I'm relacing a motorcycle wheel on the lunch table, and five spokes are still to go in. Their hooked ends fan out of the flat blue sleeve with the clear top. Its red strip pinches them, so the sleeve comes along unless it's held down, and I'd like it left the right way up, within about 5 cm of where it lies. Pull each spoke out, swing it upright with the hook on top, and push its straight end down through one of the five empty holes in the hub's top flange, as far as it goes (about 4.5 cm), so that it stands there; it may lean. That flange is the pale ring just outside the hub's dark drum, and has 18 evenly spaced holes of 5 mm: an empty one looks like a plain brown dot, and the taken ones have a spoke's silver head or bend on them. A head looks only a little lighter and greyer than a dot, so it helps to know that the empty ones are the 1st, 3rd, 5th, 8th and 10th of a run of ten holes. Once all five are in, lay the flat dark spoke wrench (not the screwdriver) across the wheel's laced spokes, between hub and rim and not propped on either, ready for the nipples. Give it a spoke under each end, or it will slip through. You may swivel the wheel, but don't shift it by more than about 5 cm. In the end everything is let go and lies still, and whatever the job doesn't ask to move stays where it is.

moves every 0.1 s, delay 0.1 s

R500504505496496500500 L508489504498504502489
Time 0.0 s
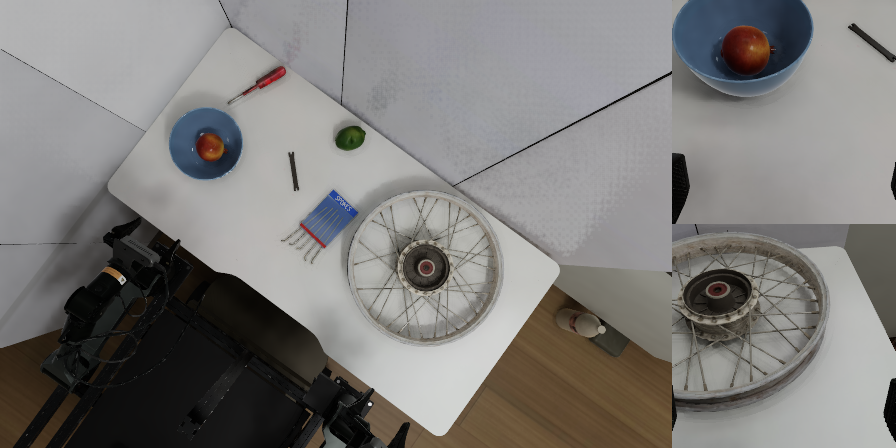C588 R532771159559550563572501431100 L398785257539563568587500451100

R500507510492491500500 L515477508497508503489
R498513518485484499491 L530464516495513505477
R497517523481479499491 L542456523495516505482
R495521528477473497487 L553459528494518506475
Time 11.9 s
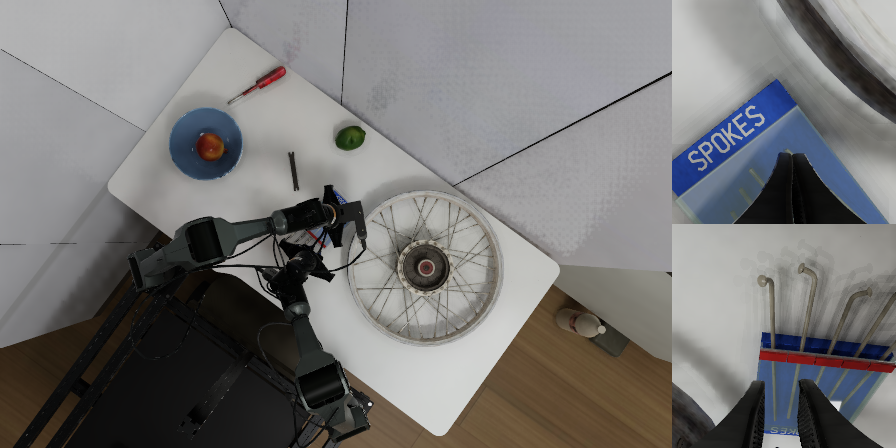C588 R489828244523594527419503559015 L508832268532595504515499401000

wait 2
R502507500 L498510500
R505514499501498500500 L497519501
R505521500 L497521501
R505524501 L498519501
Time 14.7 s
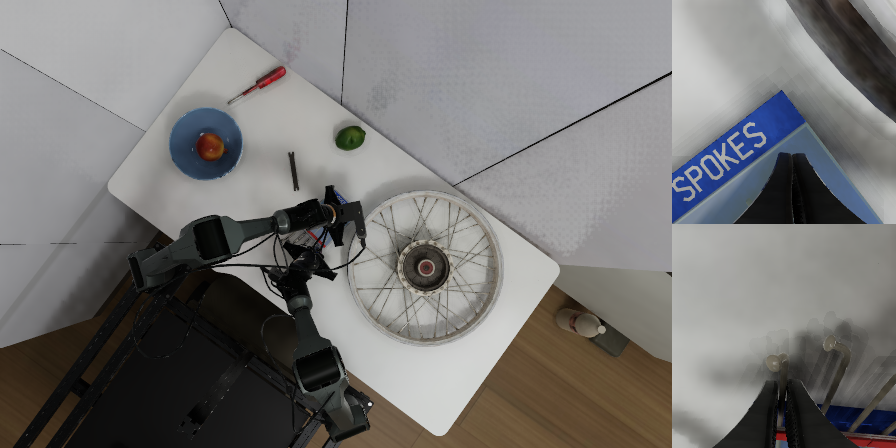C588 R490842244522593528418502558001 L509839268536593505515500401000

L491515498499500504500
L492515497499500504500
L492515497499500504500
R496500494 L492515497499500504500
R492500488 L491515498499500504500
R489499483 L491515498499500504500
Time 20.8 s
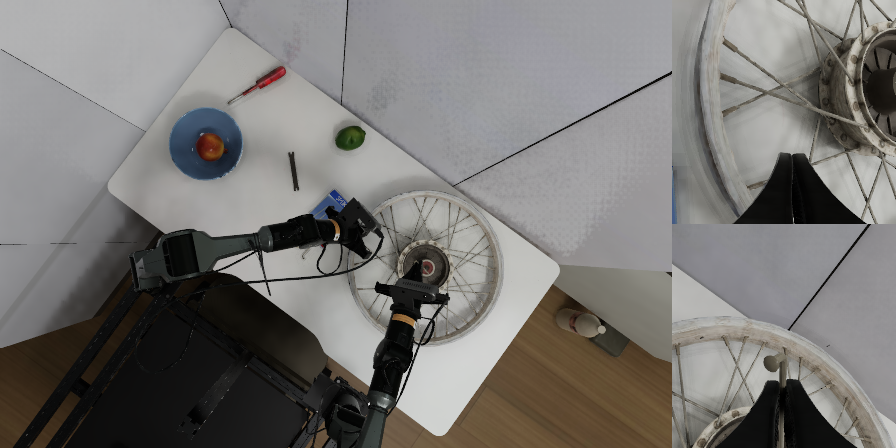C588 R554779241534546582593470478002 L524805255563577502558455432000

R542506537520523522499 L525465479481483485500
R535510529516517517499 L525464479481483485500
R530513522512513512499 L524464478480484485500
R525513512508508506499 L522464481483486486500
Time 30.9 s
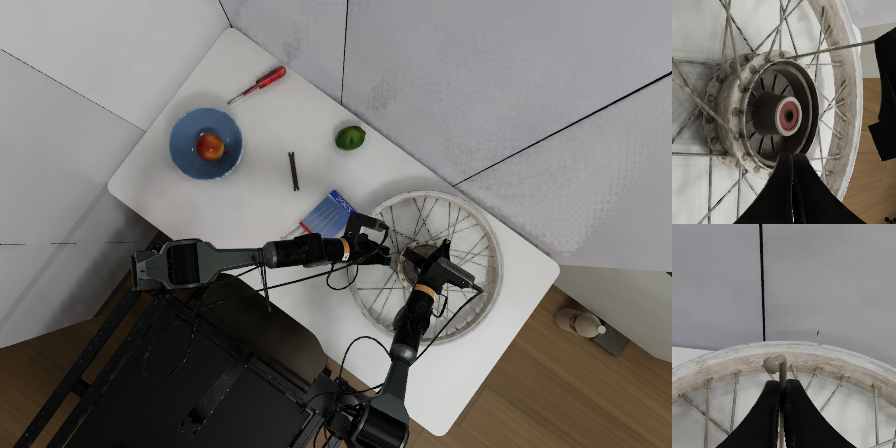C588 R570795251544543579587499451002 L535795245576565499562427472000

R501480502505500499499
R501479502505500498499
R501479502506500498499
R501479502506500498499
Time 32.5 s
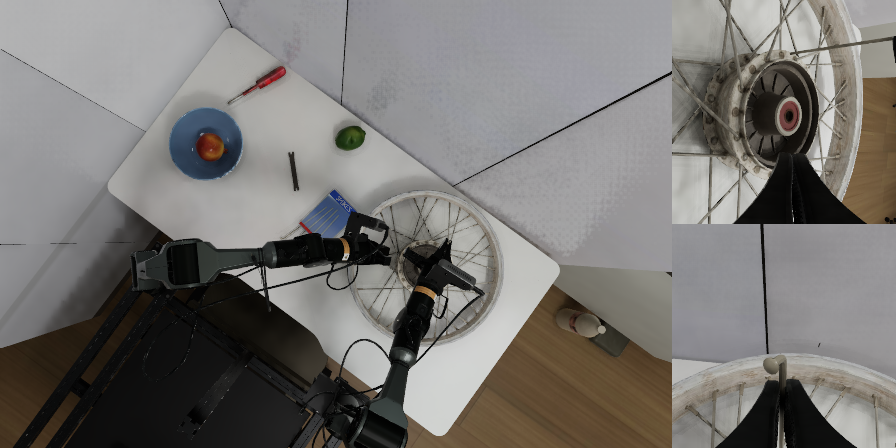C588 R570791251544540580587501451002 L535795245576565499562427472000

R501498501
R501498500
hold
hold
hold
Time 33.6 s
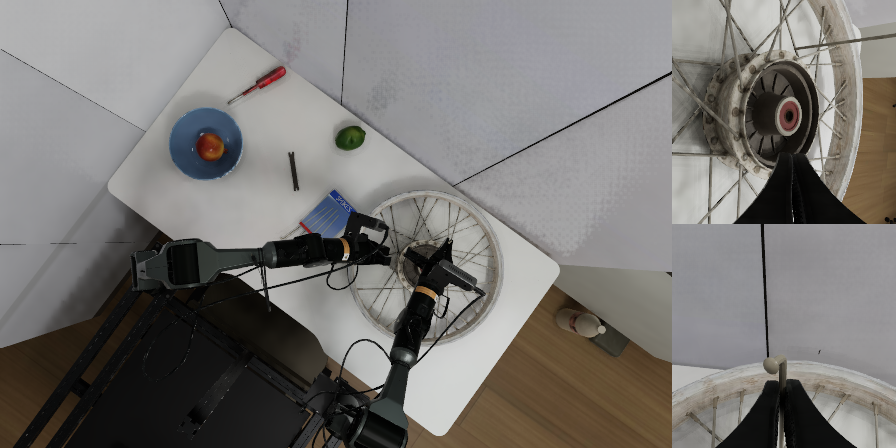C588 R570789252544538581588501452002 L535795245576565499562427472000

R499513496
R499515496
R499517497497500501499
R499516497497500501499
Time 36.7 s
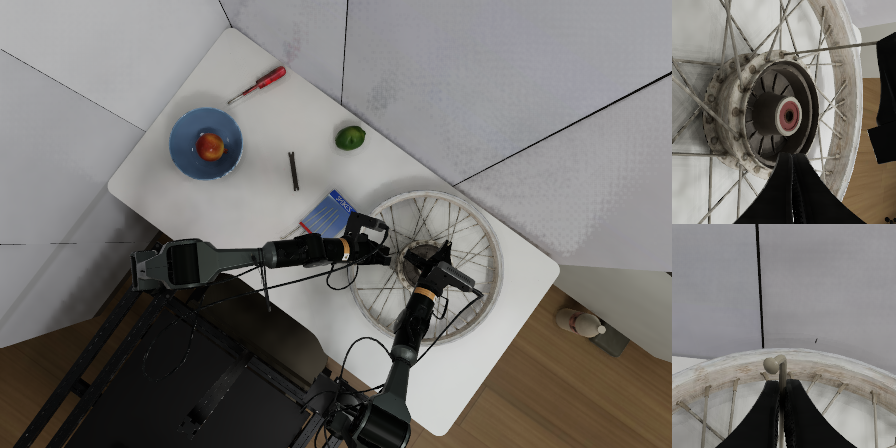C588 R571795250545538581587500451002 L535795245576565499562427472000

R498509499
R498509499
R498509499
R498509499
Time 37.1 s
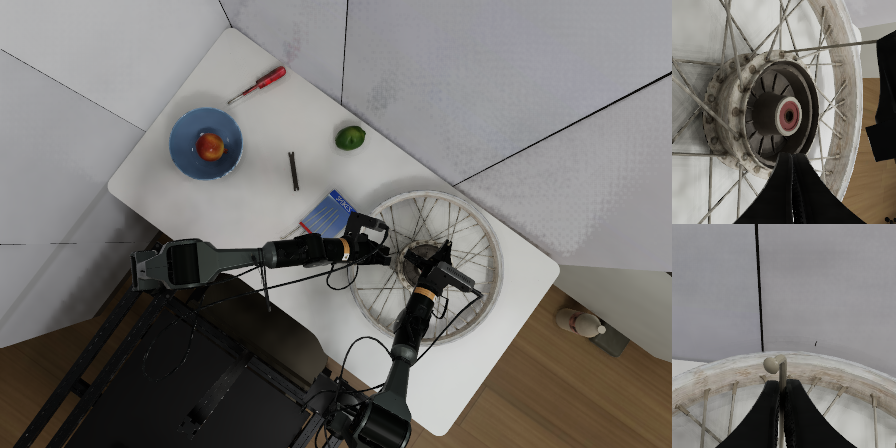C588 R571795251545537581587500451002 L535795245576565499562427472000

R498510499
R498509499
R498508498
R499508498
R499508498
R499507498
R498507498
R498507498
R498506499
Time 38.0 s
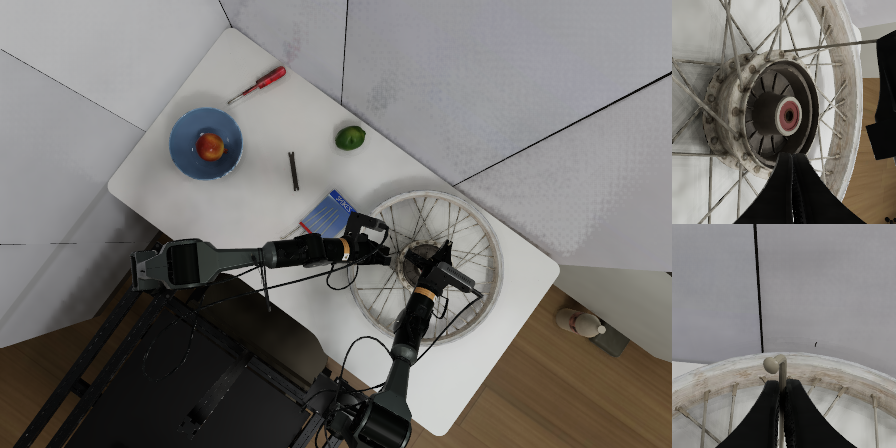C588 R571795251545536581587501451002 L535795245576565499562427472000

R499506498
R499506498
R499505499
R499504499
R499504499
R499504499
R499504499
R499504499
R499504499
R499503499
R500503499
R500503499
R499503499
R499503500
R499503500
R500503499
R499504499
R499502499
R499499499
R499498499
R499497499
R499497499
R499497499
R499495499
R499494499
R499491499
R499488499
R499485499
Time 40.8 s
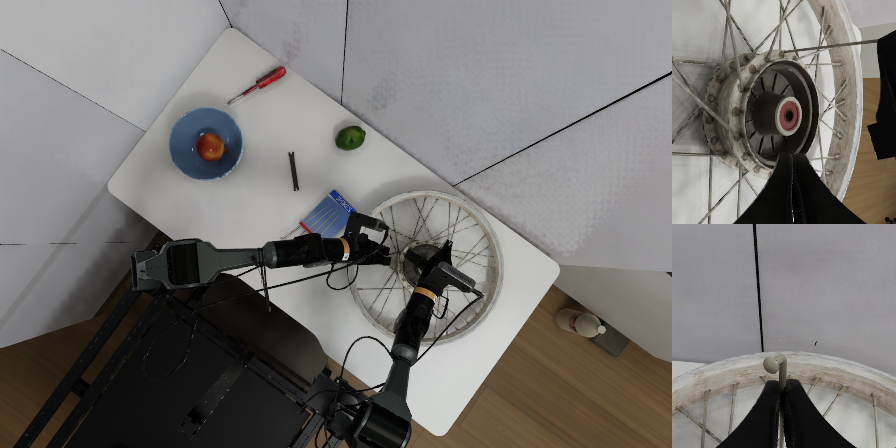C588 R571795250545538581587501451002 L535795245576565499562427472000

R499482499
R499479500
R499477502
R497475504502500498499
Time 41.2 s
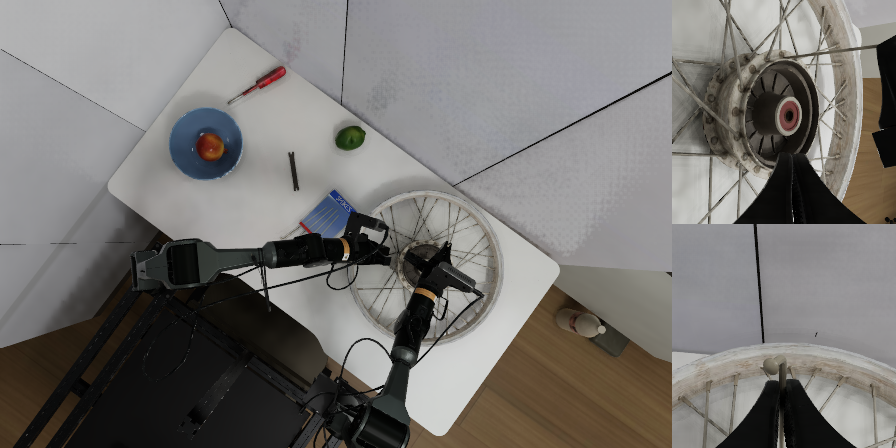C588 R571795250544542579587502451002 L535795245576565499562427472000

R494474506503499497499
R494475506503499497499
R495476506504499497499
R497477505505499498499
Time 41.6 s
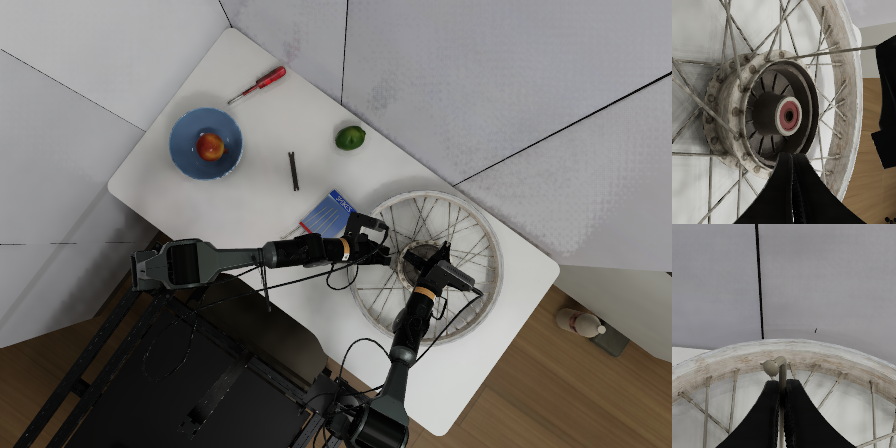C588 R570795250545543579587499451002 L535795245576565499562427472000

R499477504505499498499
R501478503505500498499
R502479502506500498499
R502479503506500498499
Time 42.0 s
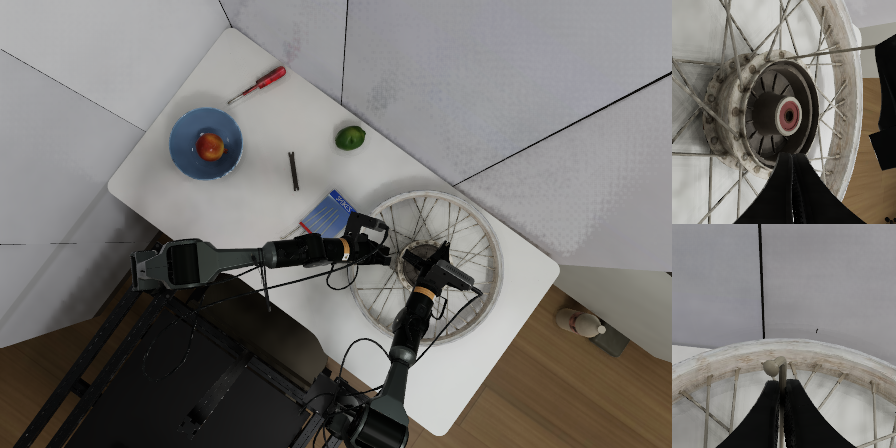C588 R570795250544543579587500451002 L535795245576565499562427472000

R502479503505500498499
R501480503505500498499
R501480503505500498499
R501479503505500498499
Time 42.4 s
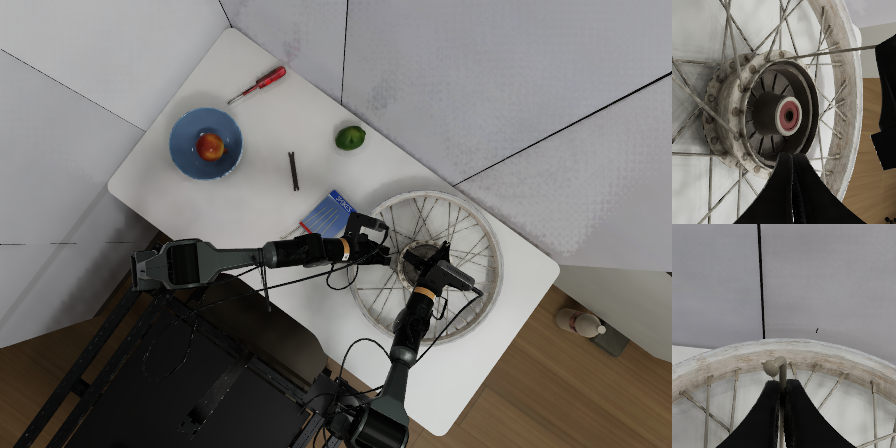C588 R570795250544543579587500451002 L535795245576565499562427472000

R501480503505500498499
R501481502505500498499
R501482502504500498499
R501483503504500498499
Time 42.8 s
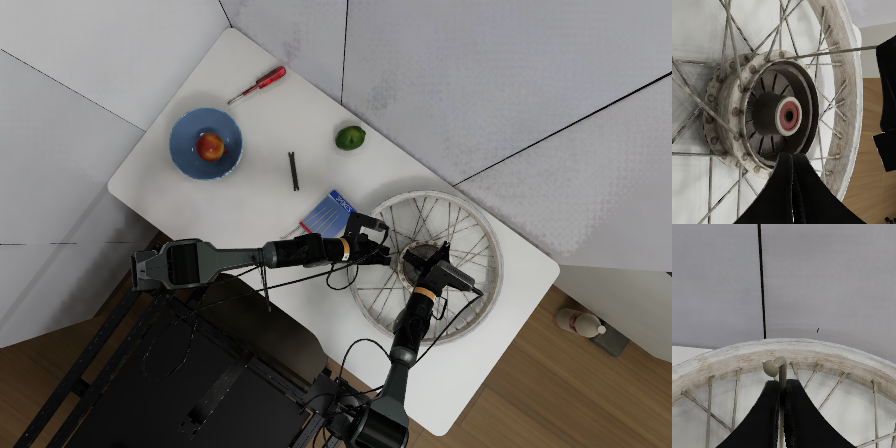C588 R570794250544543579587501451002 L535795245576565499562427472000

R502485503503500497499
R502488503503500497499
R502490503503500497499
R502492504503500498499
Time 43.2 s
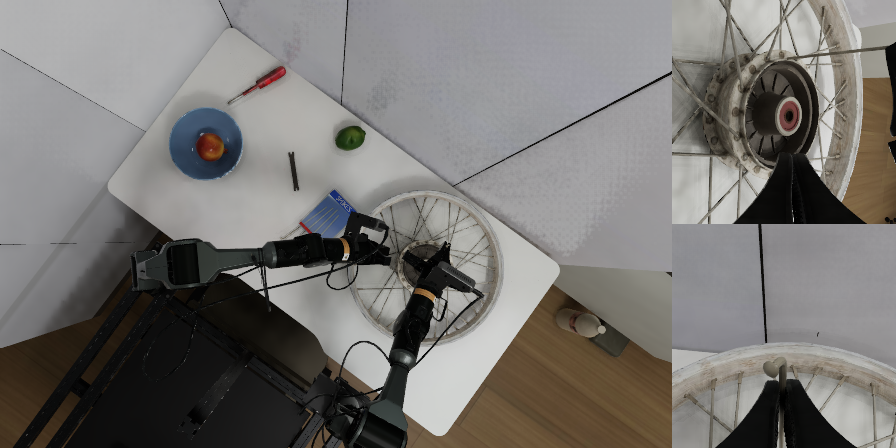C588 R569792249544542579587501451002 L535795245576565499562427472000

R502493503503500498499
R502494503
R502496502
R501498501
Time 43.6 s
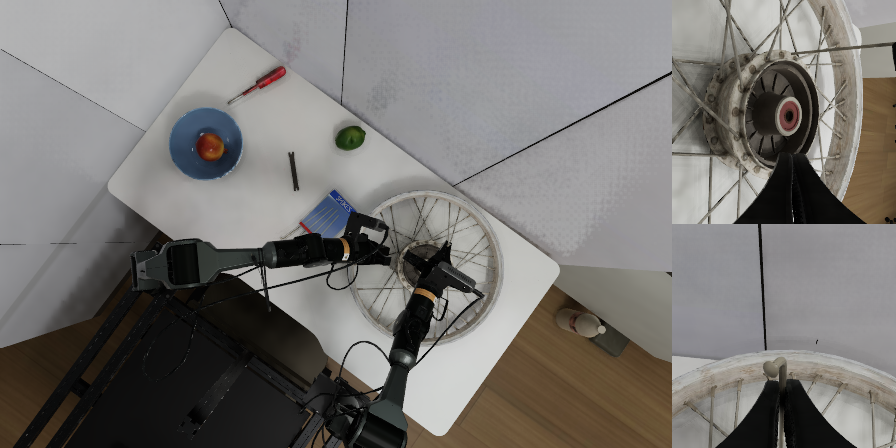C588 R570791250545540580587501451002 L535795245576565499562427472000

hold
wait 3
R499503498
R499505495
R499507495
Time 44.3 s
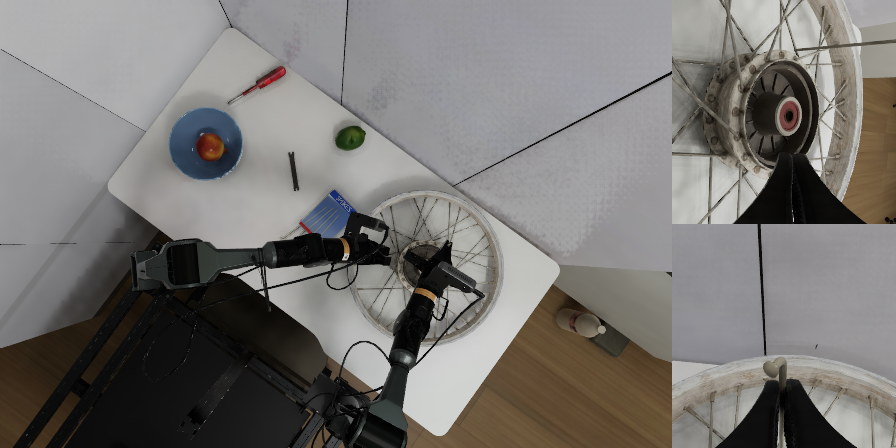C588 R570790250545539581587501451002 L535795245576565499562427472000

R499510495
R499511496
R499512496
R500514496
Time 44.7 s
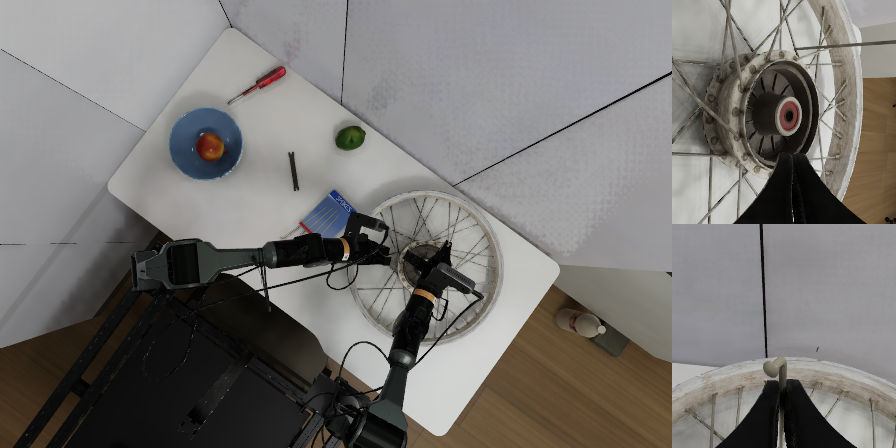C588 R570790250545537581587501451002 L535795245576565499562427472000

R500515496497500501499
R500515496497500502499
R500514496497500502499
R500513496497501502499
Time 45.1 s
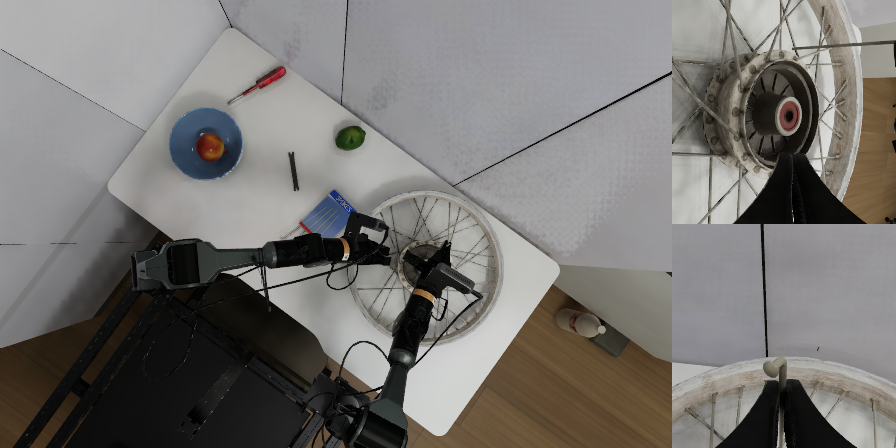C588 R569791250544537582588501452002 L535795245576565499562427472000

R499512496497501501499
R500512496497501501499
R501512496497501501499
R500510497
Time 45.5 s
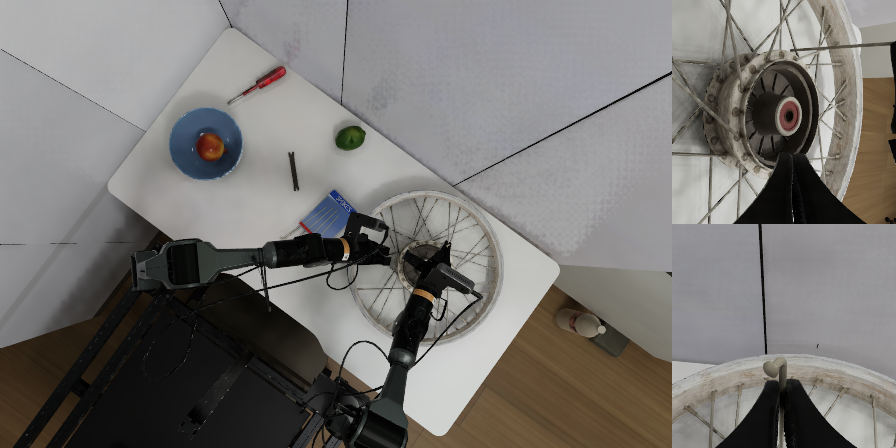C588 R570793250545538581587501451002 L535795245576565499562427472000

R500506498
R500503499
hold
hold
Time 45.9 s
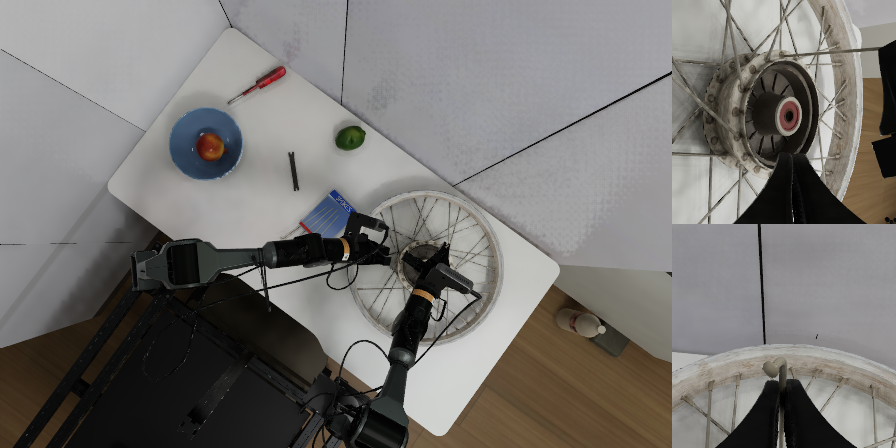C588 R569794249545540580587500451002 L535795245576565499562427472000

hold
hold
R500501500
R500502500
R501502500
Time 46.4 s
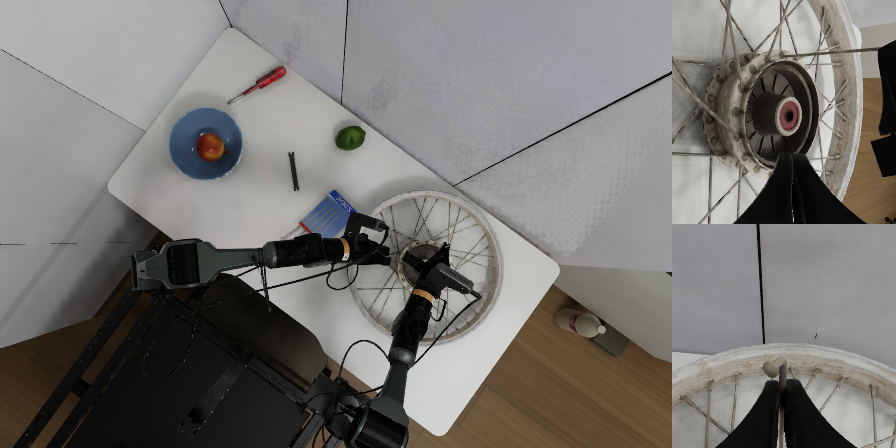C588 R570794249545540580587501451002 L535795245576565499562427472000

R500502500
R500502500501500501499
R499502500502500503499
R499503500500499500499
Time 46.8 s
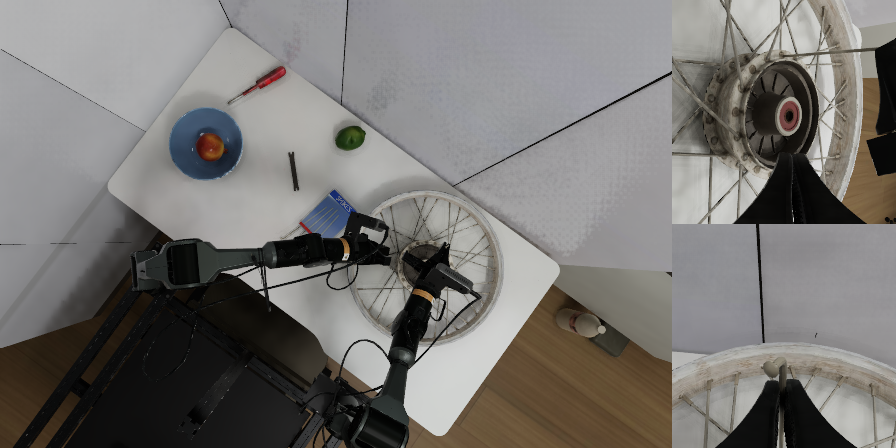C588 R569795249545539580587501451002 L535795245576565499562427472000

R499504500498498497499
R500503500499499499499
R500502501501501502499
R500503500500500500499
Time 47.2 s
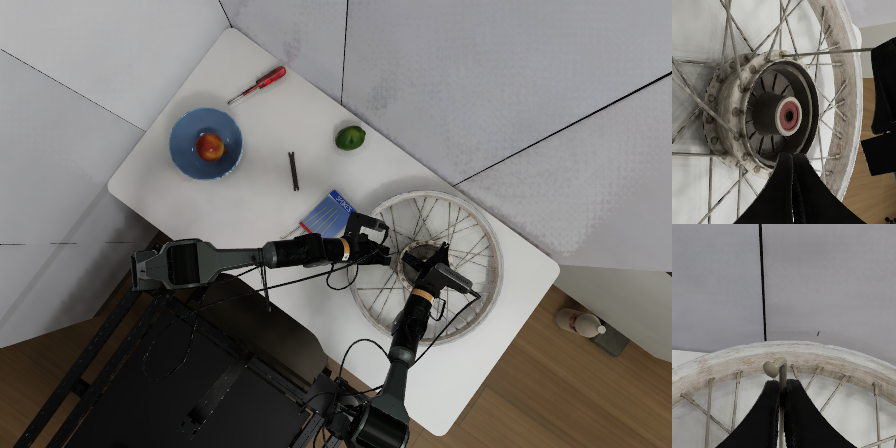C588 R569796249545540580587501451002 L535795245576565499562427472000

R500504500498498497499
R500504500499499499499
R500505500500500500499
R500504500
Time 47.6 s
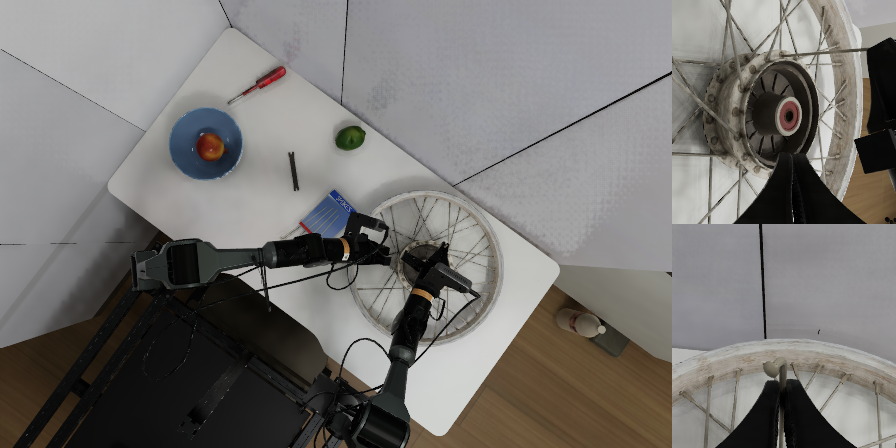C588 R569797249544540580587500451002 L535795245576565499562427472000

R500503500
hold
hold
hold
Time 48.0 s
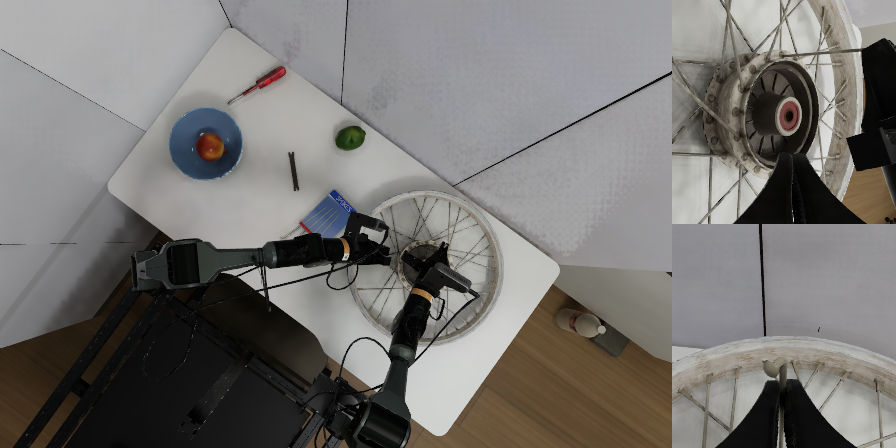C588 R569798249545540580587500451002 L535795245576565499562427472000

hold
R501504501
R502508502499500501499
R503514502498500502499
R503516503497500502499
R503518503497500502499
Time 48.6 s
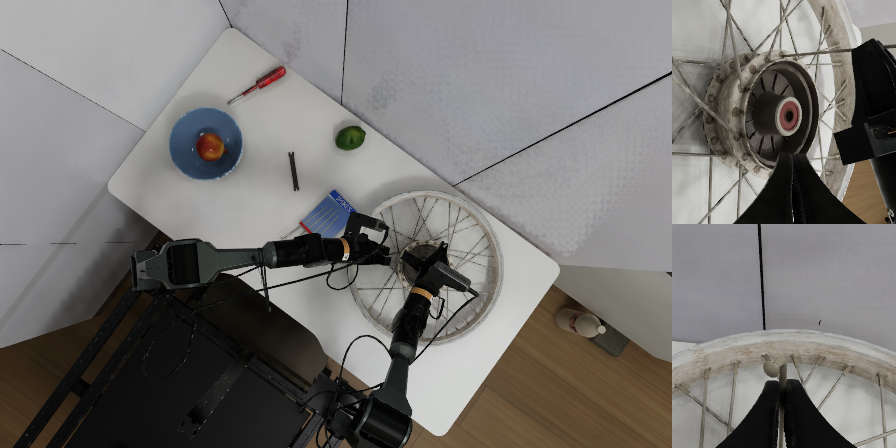C588 R570801250544542580587501451002 L535795245576565499562427472000

R503519503496500502499
R502515503497500502499
R502512503
R502506502
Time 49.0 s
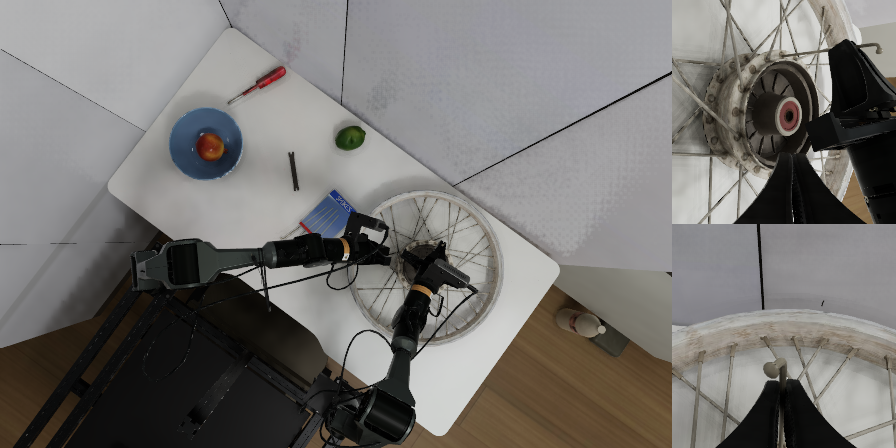C588 R570807250544545578587501451002 L535795245576565499562427472000

R502504501
R501504501
R501504501
R501504501
R501504501
R501504501
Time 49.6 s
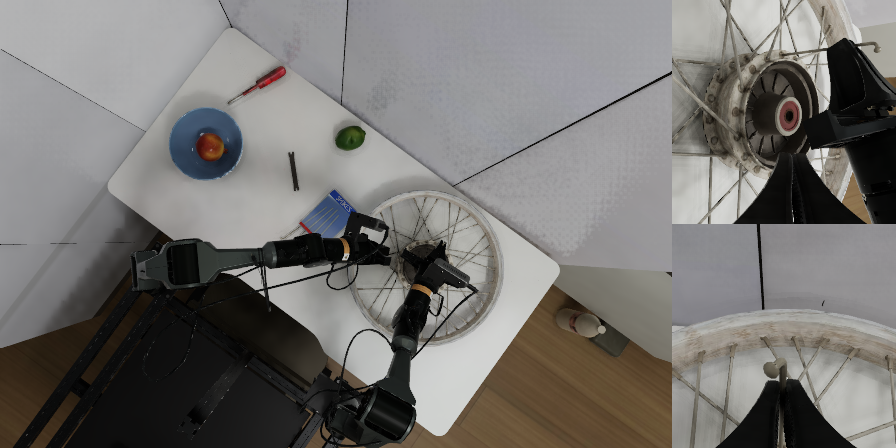C588 R570807250544544578587501451002 L535795245576565499562427472000

R501504500
R501503500
R501503500
R501503500
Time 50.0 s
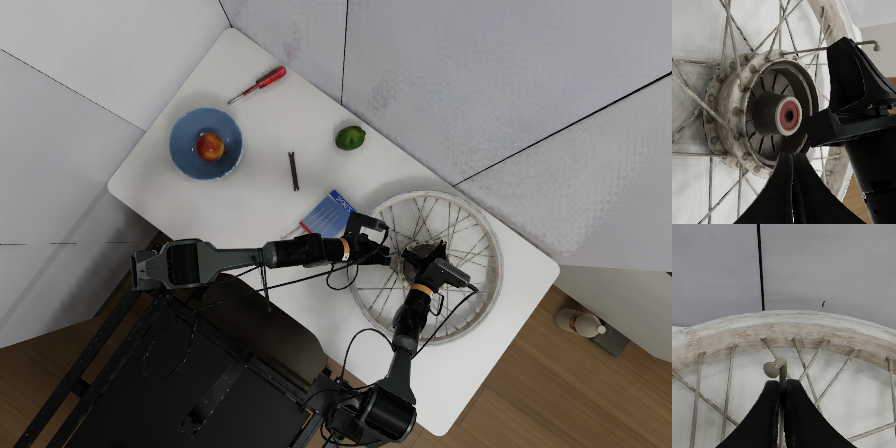C588 R570807251543544578587501451002 L535795245576565499562427472000

R500503500
R500502499
R500502499
R500502499
R500502499
R500502499
R500502499
R499502499
R500502499499500500523 L497505505504503502500
R500502499499500500523 L494510509508506505500
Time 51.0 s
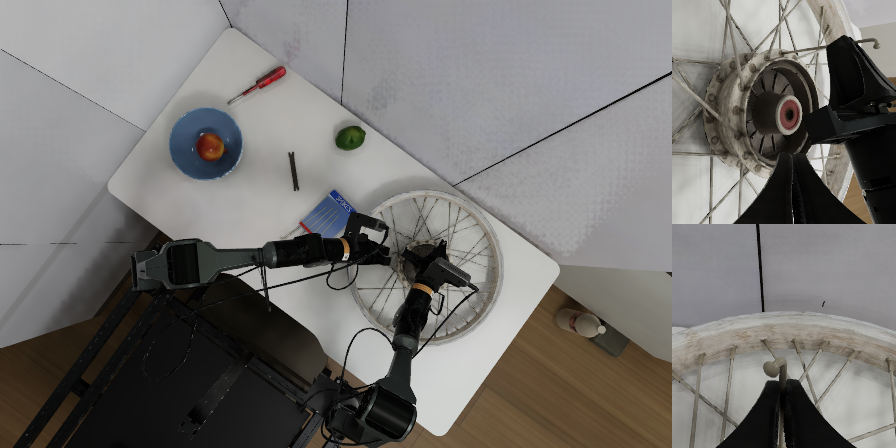C588 R570808251543545578587501451008 L535795245576565499562427471000

R500500499499500500515 L488519516515511509500
R499490502 L483527521519515513500
R493484491503499498500 L478534527523519516500
R487480479503500498500 L473539530525522518500
